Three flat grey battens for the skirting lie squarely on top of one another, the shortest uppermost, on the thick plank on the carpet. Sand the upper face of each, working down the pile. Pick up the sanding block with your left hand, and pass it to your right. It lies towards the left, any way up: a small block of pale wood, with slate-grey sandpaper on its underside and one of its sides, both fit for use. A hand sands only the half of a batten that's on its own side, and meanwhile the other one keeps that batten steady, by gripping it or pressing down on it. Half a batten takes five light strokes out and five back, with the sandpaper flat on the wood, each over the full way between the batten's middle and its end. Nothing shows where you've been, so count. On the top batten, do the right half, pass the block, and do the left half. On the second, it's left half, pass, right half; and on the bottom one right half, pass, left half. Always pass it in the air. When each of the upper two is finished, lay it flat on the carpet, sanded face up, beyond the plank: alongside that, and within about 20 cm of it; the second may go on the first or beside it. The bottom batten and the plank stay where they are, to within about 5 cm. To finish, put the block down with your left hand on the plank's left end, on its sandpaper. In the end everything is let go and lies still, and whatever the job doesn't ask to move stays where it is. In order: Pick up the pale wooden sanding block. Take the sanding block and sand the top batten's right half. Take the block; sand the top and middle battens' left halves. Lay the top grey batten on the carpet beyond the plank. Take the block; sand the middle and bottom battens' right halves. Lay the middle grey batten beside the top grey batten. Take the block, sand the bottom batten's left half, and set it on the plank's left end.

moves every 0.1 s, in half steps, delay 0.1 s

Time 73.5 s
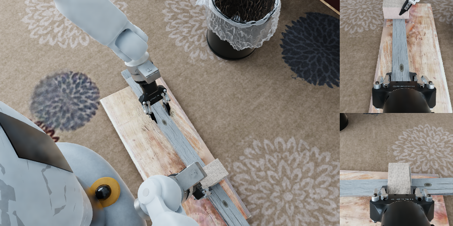C568 R534757298545585527551500414058e534656201 L499764347527586457417499445048e426623387

R578502394498514499500e522442434
R575502391498510499500
R573502387497508500500
R568504388
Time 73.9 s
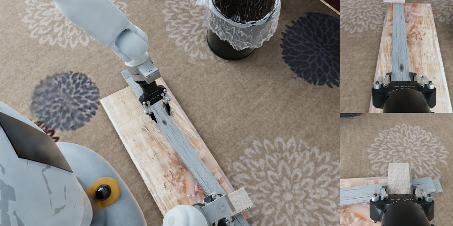C568 R551757277547585523542500409058e538645187 L499764347527586457417499445048e426623387

R552502409502502501500
R535502434
R517496465
R507490485
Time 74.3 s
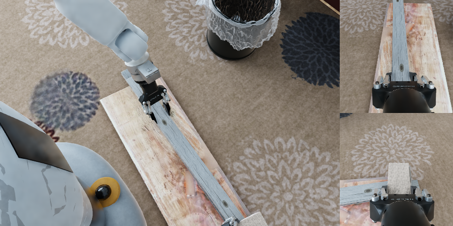C568 R561757261547585523541502409058e538634176 L499764347527586457417499445048e426623387

R498492499
hold
hold
hold
